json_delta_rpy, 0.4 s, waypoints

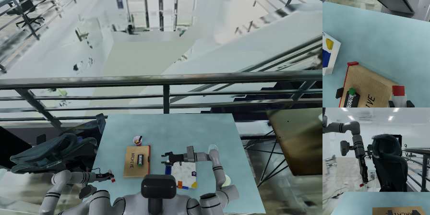R 293 -28 218, 0 98 -20, 100 0 1, 39. L 191 324 162, 23 -48 -85, -29 80 -53, 26. Camera -72 -48 1233, 62 4 -78, 2 -100 -3

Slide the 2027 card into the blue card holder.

{"right": {"position": {"x": -0.1, "y": 0.0, "z": 0.2}}, "left": {"position": {"x": 35.0, "y": -60.6, "z": 34.7}, "rotation": {"roll": -2.1, "pitch": -19.9, "yaw": -16.6}, "grip": 0.35}}
